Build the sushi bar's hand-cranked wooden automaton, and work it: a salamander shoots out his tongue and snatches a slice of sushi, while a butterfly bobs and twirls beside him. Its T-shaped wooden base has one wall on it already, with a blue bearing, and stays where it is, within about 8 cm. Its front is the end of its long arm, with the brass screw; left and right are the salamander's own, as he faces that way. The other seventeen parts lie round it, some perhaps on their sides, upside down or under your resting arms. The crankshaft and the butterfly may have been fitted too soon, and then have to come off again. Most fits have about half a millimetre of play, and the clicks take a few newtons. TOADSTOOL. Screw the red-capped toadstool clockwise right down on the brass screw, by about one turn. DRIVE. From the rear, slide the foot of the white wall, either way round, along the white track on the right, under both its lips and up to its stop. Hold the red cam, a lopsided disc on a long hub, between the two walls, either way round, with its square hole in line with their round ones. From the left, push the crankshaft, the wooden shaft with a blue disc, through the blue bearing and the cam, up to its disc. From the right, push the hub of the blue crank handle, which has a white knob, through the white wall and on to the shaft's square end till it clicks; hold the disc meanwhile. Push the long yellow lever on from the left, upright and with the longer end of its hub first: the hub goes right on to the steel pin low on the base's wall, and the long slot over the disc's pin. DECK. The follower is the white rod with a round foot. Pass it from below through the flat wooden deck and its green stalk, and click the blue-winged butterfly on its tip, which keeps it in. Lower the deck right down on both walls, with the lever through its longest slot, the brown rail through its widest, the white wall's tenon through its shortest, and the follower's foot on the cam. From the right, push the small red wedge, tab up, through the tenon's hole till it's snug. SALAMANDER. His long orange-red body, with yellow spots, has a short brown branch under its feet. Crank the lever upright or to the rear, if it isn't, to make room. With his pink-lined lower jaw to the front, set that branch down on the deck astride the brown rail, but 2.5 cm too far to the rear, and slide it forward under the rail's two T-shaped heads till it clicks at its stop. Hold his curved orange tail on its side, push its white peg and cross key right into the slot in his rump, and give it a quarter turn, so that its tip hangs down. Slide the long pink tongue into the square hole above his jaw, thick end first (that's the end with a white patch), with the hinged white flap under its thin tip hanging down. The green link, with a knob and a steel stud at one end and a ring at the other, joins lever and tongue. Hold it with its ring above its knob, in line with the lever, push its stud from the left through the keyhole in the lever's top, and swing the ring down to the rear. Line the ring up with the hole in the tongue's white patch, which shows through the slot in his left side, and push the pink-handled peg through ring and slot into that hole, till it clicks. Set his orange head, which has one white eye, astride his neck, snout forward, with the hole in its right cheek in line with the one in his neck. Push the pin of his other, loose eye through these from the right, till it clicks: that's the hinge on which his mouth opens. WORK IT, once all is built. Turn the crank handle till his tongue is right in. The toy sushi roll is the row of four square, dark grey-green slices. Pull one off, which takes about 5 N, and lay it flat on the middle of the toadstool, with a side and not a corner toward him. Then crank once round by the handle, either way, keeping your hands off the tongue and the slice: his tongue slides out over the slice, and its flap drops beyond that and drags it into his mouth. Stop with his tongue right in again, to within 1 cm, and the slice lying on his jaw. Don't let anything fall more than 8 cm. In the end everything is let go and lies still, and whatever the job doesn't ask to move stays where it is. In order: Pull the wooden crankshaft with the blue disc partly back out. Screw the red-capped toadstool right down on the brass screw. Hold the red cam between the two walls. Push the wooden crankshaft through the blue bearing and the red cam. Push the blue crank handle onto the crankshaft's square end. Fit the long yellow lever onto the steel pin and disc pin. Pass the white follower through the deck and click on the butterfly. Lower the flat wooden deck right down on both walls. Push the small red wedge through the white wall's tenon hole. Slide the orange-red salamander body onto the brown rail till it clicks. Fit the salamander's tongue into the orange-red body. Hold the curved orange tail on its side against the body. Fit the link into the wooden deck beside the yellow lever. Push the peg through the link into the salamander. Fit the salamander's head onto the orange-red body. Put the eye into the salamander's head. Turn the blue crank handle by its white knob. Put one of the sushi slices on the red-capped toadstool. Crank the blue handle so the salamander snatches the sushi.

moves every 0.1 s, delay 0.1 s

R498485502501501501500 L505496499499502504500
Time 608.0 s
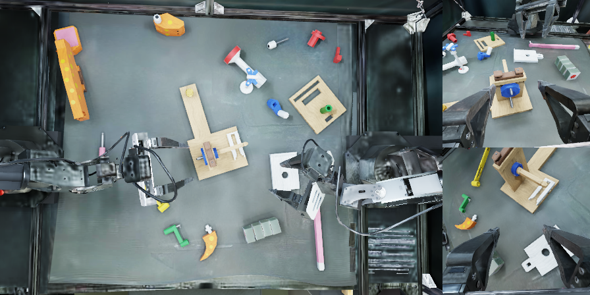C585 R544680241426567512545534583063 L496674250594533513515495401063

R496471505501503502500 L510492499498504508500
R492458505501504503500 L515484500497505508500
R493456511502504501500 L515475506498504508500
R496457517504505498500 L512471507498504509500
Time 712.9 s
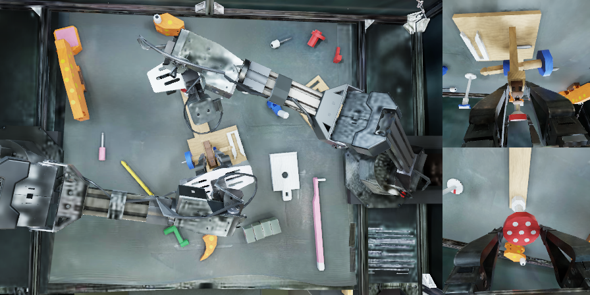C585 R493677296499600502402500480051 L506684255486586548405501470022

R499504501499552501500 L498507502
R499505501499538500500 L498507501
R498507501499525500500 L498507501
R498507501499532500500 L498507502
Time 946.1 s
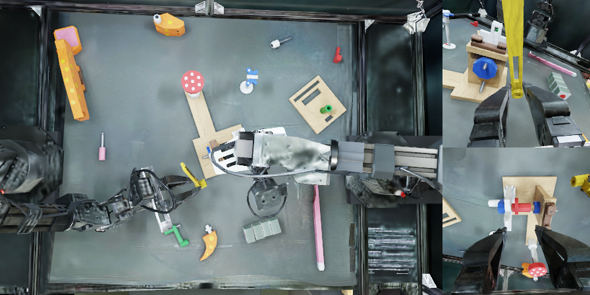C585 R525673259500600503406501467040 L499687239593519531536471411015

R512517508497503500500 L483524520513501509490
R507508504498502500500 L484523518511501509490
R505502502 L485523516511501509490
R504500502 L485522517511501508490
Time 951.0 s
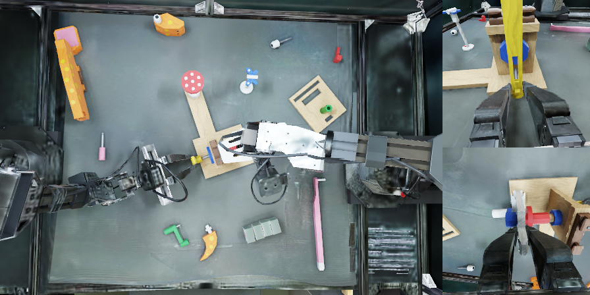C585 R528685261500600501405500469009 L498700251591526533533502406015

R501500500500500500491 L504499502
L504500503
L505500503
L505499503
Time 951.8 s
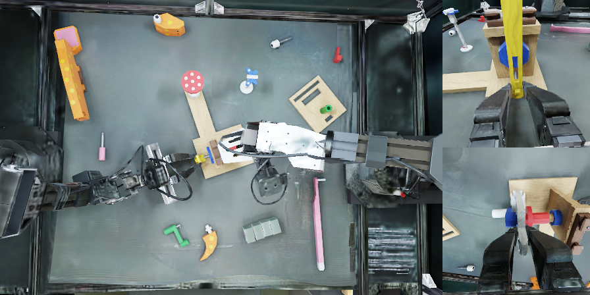C585 R528685261500600501405500469009 L500701252591527532533502406015

L502498501
L502497502
L502498502
L502498502
L501498501
L501498501
L500498501
L501498501
L501498501
L501498501
hold
L501498501
hold
L502498502
L504497503500500499490
L507497504
L507496505500499498490
L507497505
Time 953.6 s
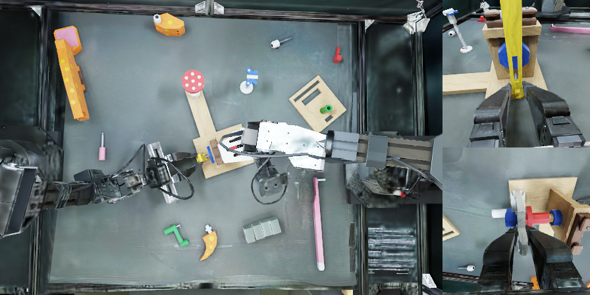C585 R528685262500600501405500469009 L501701253591527532533502406015

L507497505
L505496504
L504497503
L504496503
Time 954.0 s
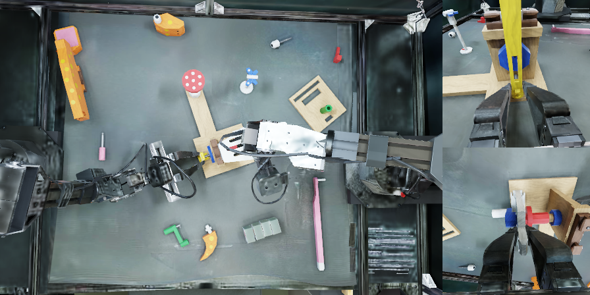C585 R528685262500600501405500469009 L503701253591526532533502406015

L504497503
L504497503
L503497503
L503497503
L502497502
L502497501
L502497502
L502497502
L502497502
L502497502
L502497502
L502497502
L502497502
L502497501
R498500499 L504497503501500499490
R498500500 L507496504502500498490
R497500499 L509495505502500497490
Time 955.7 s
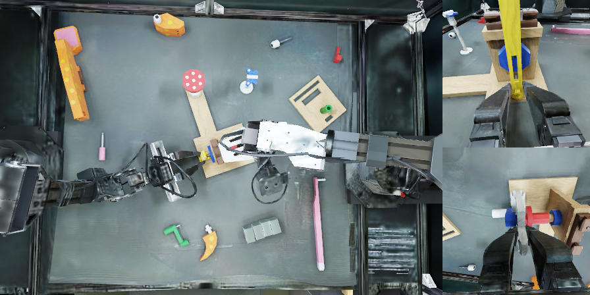C585 R529685262500600501405500469009 L503701254591526532533503406015

R496500499 L509494507502499497490
R496500499 L509494506502499497490
R494499498 L509496506502499497490
R494500498 L509495505501499497490
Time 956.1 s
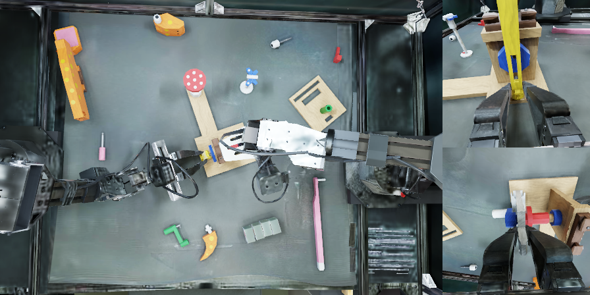C585 R529685263501600501405502470010 L504701254591524533533505406015

R493500497 L507495506
R493500497 L506495505
R494500497 L503496502500500498488
R494500497 L502497503500499499488
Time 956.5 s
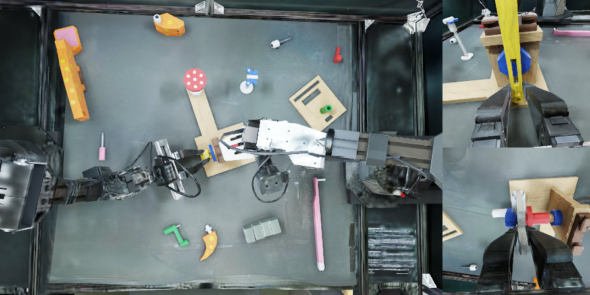C585 R529685263501600501405501470010 L506700255592523533533505406013

R494500497 L503496502499499498488
R494500497 L502497503
R494500497 L502497503
R494500497 L502497502
R494500497 L502497502
R494500497 L502497502
R494500497 L502497502
R494500497 L502497503
R494500497 L502497502
R494500497 L502497503
R494500497 L502497502
R494500497 L502497503
R496500499500500500491 L500498501500500499490
R498500500 L499498500
R498500499 L499498500500500500516
L499498499500500500516
R498500499 L499499499500500500512
R498500499 L497503494
L496504492
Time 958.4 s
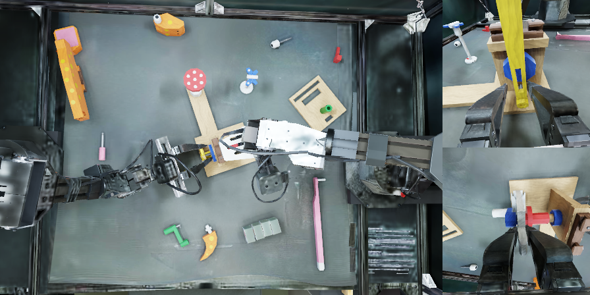C585 R529685263501600501405501470010 L506699257591521535535505406027

R498500499 L496504492
R498500499 L496504492499502502500
L494505492498502504500
L491507493496501505500
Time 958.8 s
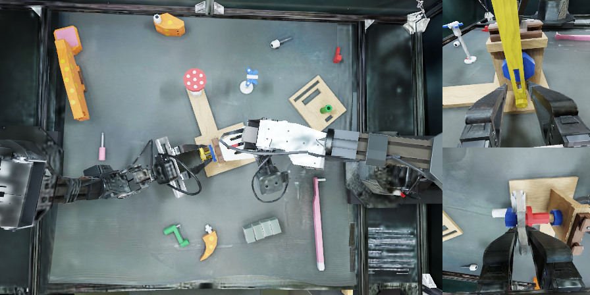C585 R529685263501600501405501470010 L506699256592522534534505406027

R498500500 L493506495497501504500
R498500499 L492506497497500504500
L491507497496500504500
L492509496497500504500
